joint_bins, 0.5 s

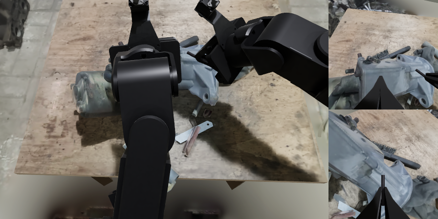R joints -54 -6 59 -55 -41 7 49, 561 183 139, 40 57 -72, 83 -56 2, 4. L joints 22 -15 -5 100 10 14 -70, 535 285 182, 77 10 -63, 13 -99 1, 0. Camera 244 233 548, 44 4 -90, 4 -100 -3

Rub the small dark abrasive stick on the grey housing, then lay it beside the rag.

129 130 128 128 128 129 127 0 128 128 128 128 128 128 128 0
